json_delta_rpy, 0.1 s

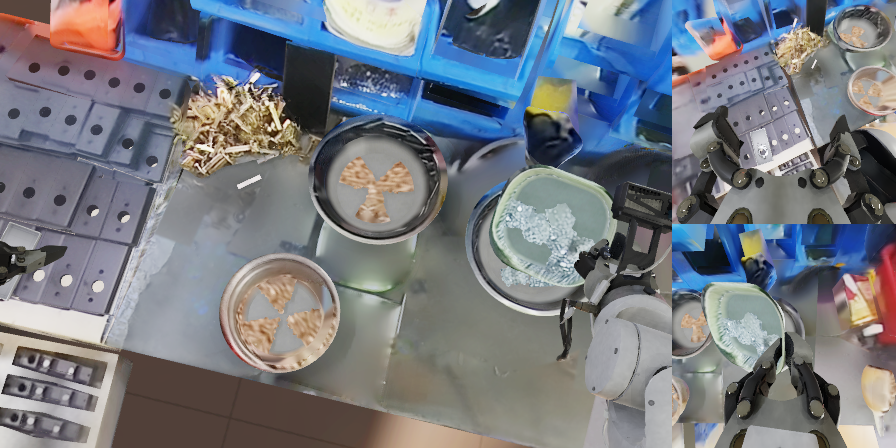R 506 -243 173, 72 1 -70, -4 -100 -6, 3. L 360 451 222, 75 -30 -59, -39 -92 -2, 121. Camera 191 26 1021, 30 7 -95, 24 -97 0

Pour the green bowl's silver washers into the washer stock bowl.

{"right": {"position": {"x": 4.6, "y": -1.7, "z": 3.4}, "rotation": {"roll": -3.0, "pitch": -2.7, "yaw": 1.4}, "grip": 0.00}}
